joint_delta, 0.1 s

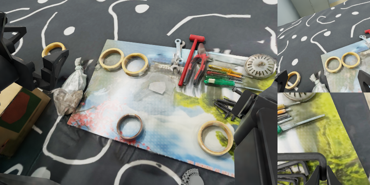R joints -28 0 -2 -35 -8 -17 30, 535 -240 53, 49 -18 -85, -33 -94 0, 10. L joints -4 -12 -5 106 -7 -3 -32, 440 232 304, 93 1 -36, -12 -94 -32, 99. Camera 271 -80 554, 40 29 -87, 34 -93 -15

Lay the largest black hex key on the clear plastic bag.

R503497517497511516498490 L501502498503498500496500
